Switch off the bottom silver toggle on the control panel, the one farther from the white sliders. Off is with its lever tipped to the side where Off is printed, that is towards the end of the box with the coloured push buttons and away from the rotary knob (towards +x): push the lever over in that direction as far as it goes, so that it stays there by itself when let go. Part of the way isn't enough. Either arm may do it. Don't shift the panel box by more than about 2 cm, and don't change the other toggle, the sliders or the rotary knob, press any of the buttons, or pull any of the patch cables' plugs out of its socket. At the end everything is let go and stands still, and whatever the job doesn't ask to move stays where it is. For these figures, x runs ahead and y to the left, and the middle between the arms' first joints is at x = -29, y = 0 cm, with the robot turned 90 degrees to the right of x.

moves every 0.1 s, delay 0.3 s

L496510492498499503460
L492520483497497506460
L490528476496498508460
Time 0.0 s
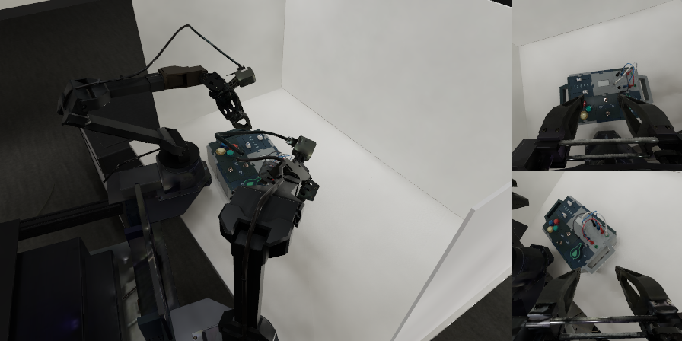C545 R513692424494581559591529470068 L487679479552583521531504405061

L489531476497499509465
L488533478497499510477
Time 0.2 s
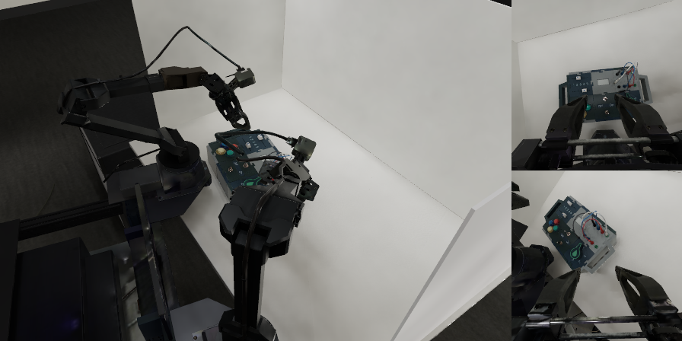C545 R513692424494581559591529470068 L486682477550585520534502406035

L489534480497498510494
L490534482497498510500
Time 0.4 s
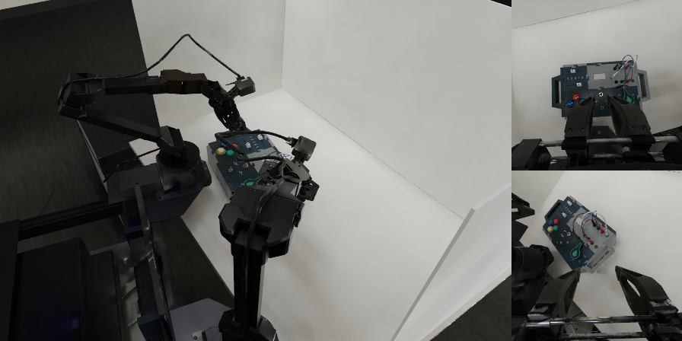C545 R513692424494581559591529470068 L484687472545587518536501407006

L491530485498499508500
L493525488498499507500
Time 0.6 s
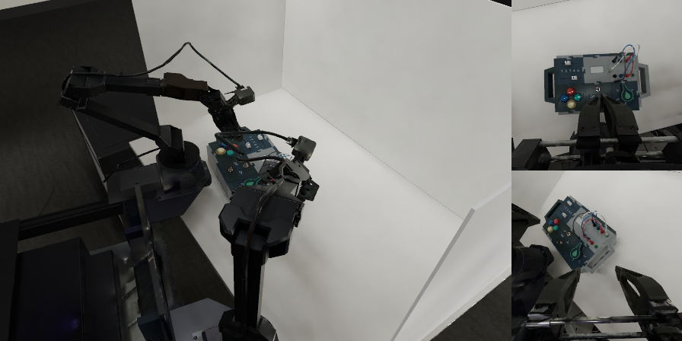C545 R513692424494581559591529470068 L482693468540590516538500407000

L495521492499499506500
L496517494499499505500
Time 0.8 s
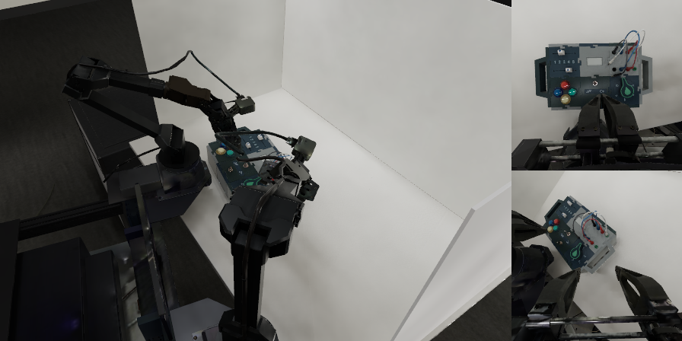C545 R513692424494581559591529470068 L480700465534593515540500408000

L497514496499500504500
L497512497500500503500
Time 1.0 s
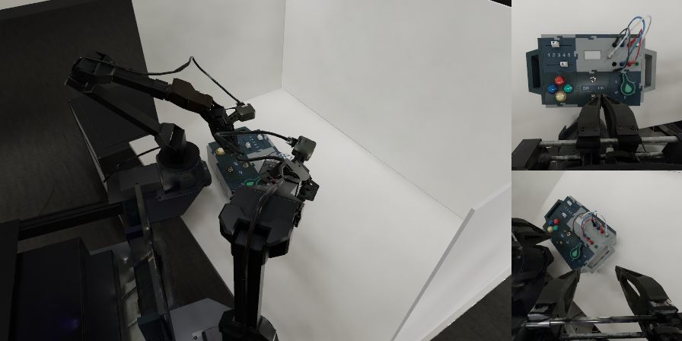C545 R513692424494581559591529470068 L479703463531594514541500409000

L497511497500500503500
L498509497
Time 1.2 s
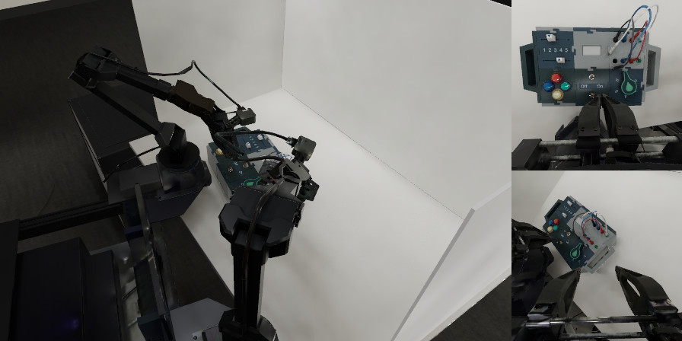C545 R513692424494581559591529470068 L479705463529595514541500409000

L498509498500500503500
L497509498
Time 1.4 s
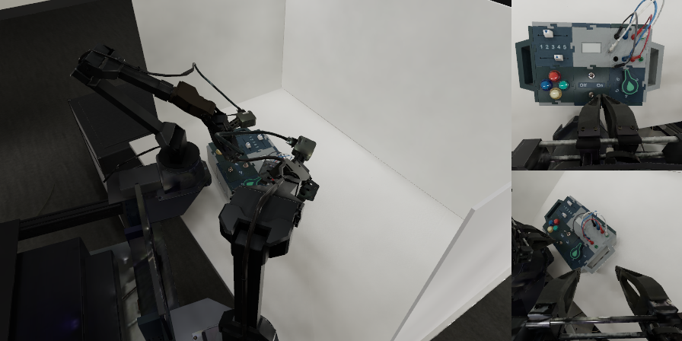C545 R513692424494581559591529470068 L478707462528595513542500409000

L498507498
L498505499
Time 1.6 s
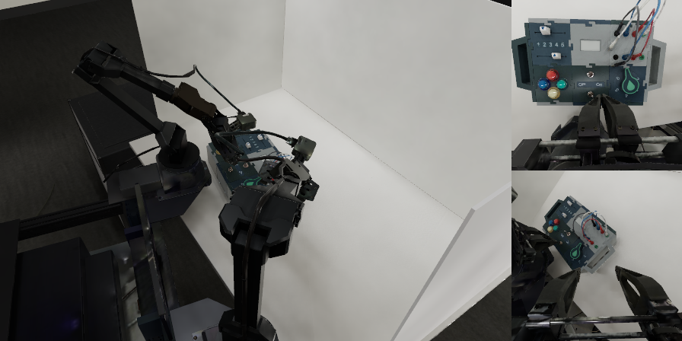C545 R513692424494581559591529470068 L478708462527595513542500409000

L499503500
L499502501
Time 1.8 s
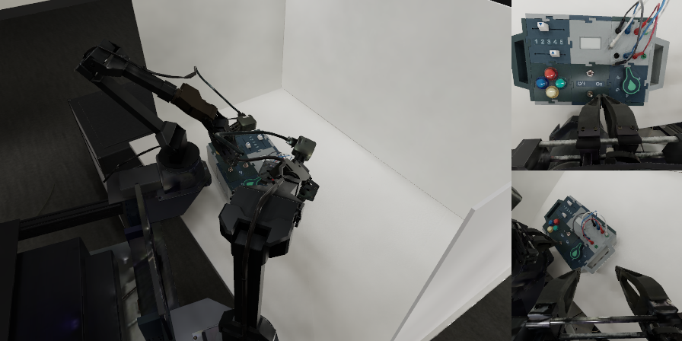C545 R513692424494581559591529470068 L478709461526596513543501410000

hold
hold
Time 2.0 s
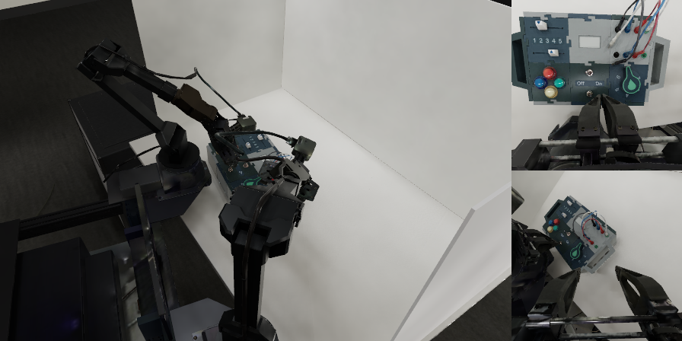C545 R513692424494581559591529470068 L478709461526596513542501409000

hold
hold
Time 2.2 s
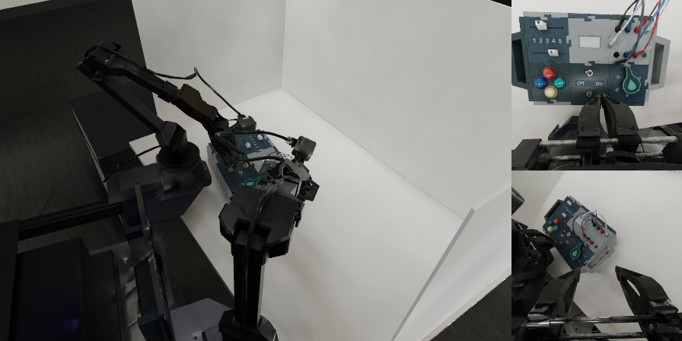C545 R513692424494581559591529469068 L478709461526596513542501409000

hold
L498509500
L497517500499501500500
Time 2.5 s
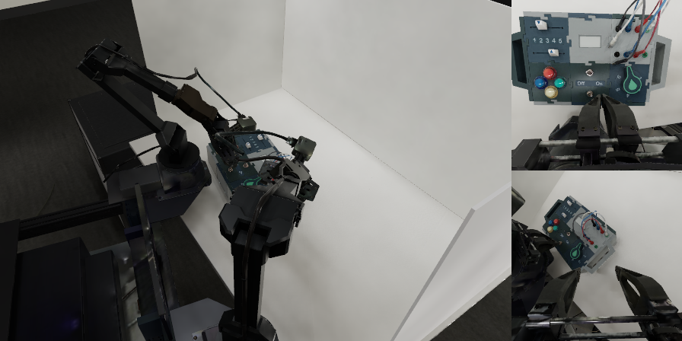C545 R513692424494581559591529469068 L478710461526596513542501409000

L498513499
L498512500
L498513502
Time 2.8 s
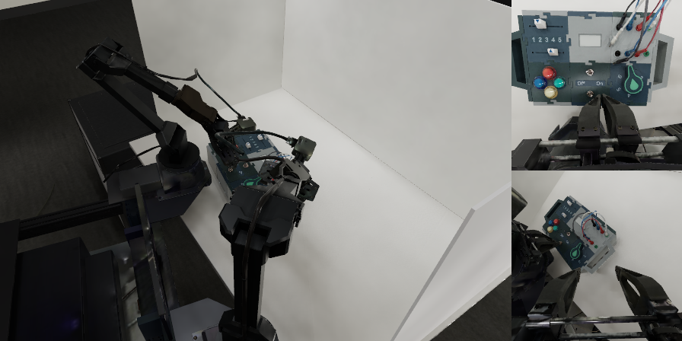C545 R513692424494581559591529469068 L477712461526596513541501409000

L498510502
L497506506
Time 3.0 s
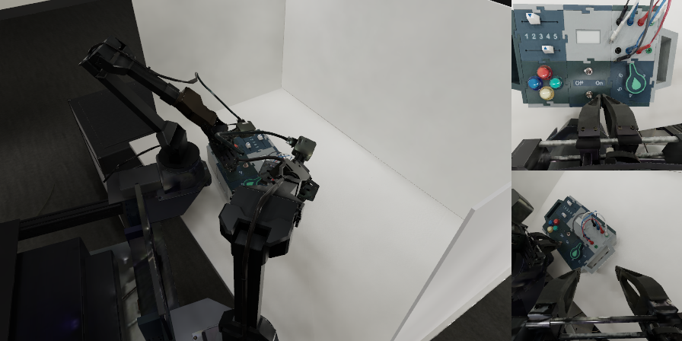C545 R513692424494581559591529469068 L477714461526596512540501408000

L496503508
L496503509
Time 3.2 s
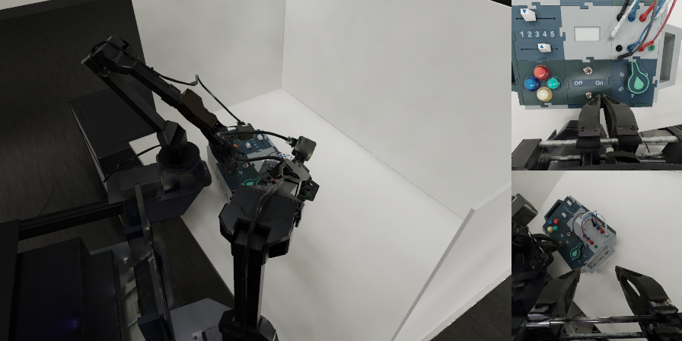C545 R513692424494581559591529469068 L476716461526596512540501408000

L497501508
L497500508
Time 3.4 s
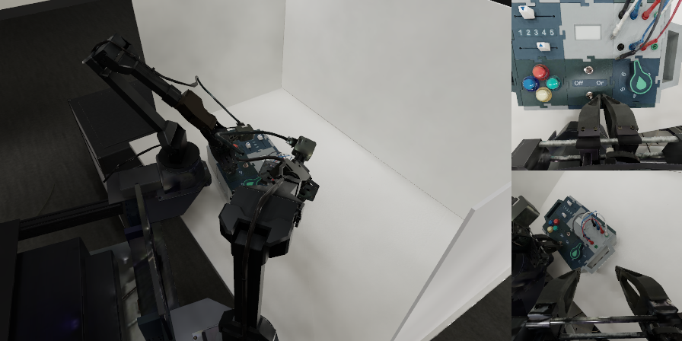C545 R513692424494581559591529469068 L476717462526596512540501408000

L496500509
L496499509
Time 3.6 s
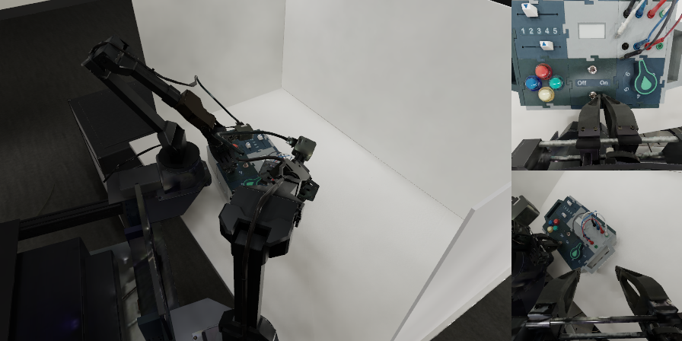C545 R513692424494581559591529469068 L475717463526596512540501408000

L497500506
L499500502
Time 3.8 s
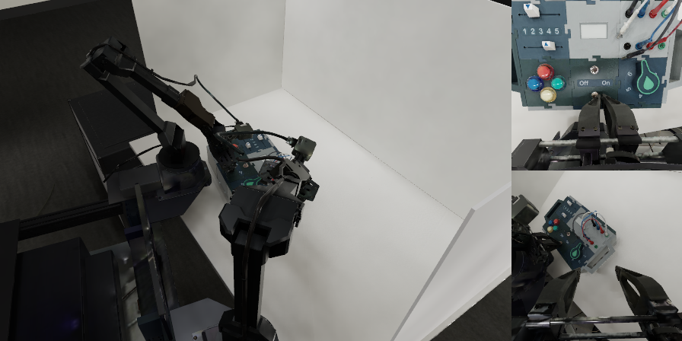C545 R513692424494581559591529469068 L475717465526596512539501408000

hold
hold
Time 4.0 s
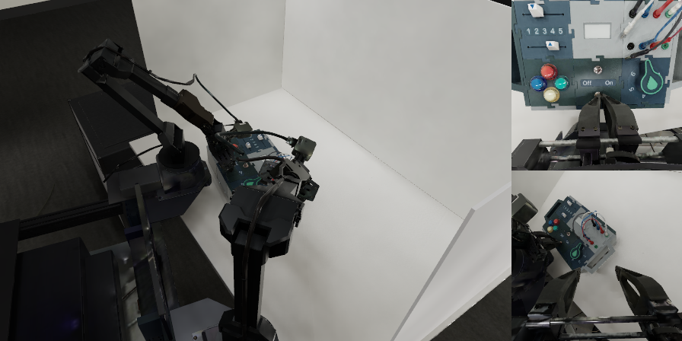C545 R513692424494581559591529469068 L474717466526596512540500408000

hold
hold
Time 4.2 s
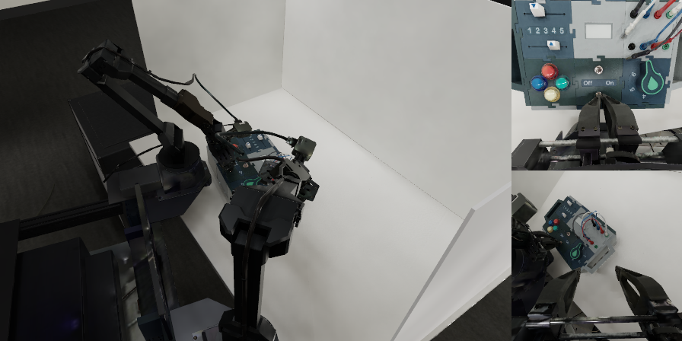C545 R513692424494581559591529469068 L474717466526596512540500408000

L502492495
L504485489
L509470483500501500540
L513459480501502499540
L513455481501501499540
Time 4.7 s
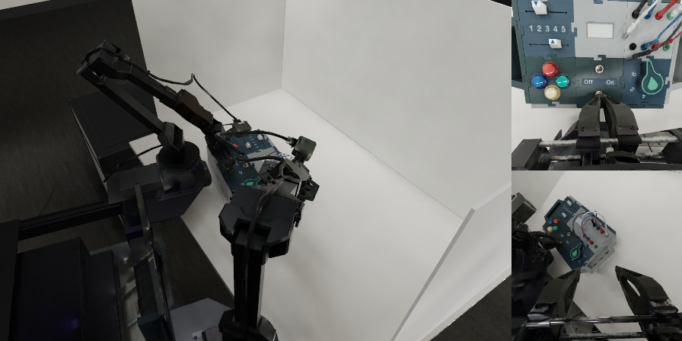C545 R513692424494581559591529469068 L474715464525596512543500410005

L512455483501502499538
L508470490500501499525
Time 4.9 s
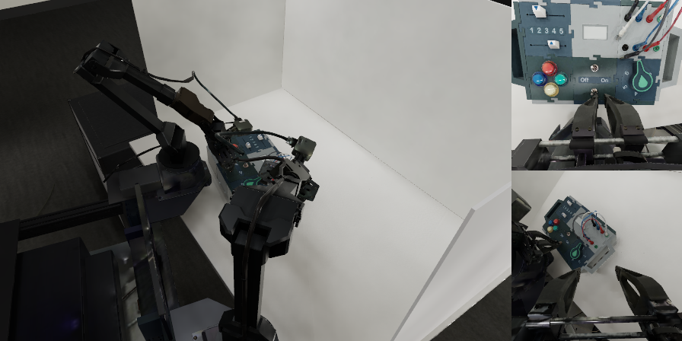C545 R513692424494581559591529469068 L475710461524596512543501410030

L506483495500501499511
L505492498
